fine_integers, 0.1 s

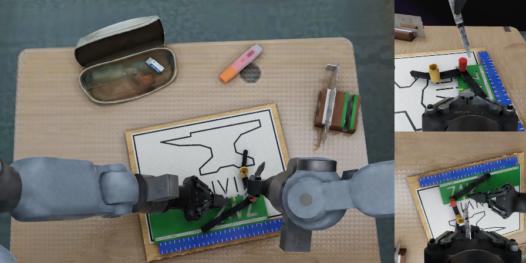R 343 -71 169, 29 20 -94, 4 97 22, 10. L 332 -26 31, 1 -76 -66, -100 -1 0, 0. Camera 110 50 1324, 28 -1 -96, -4 -100 0
34336,-7122,16888,988,28391,3123,989,33159,-2561,3075,17225,-17081,7898,0

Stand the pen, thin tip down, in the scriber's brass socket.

35485,-6752,16362,-402,27573,2445,0,33061,-2150,2596,17350,-17135,7796,0
